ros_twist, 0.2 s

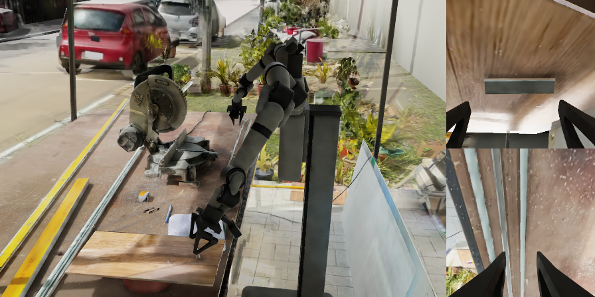R 271 -585 129, 0 -14 -99, 100 -1 1, 29. L 262 619 115, 48 16 -86, -33 94 -1, 84. Camera 12 1789 853, 13 -93 -34, -99 -14 0

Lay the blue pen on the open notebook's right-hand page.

right_twist: {linear: {x: 0.000, y: 0.000, z: 0.000}, angular: {x: 0.00, y: 0.00, z: 0.00}}
right_gripper: {position: 0.030}
left_twist: {linear: {x: 0.008, y: -0.012, z: 0.055}, angular: {x: 0.00, y: 0.00, z: 0.00}}
left_gripper: {position: 0.086}
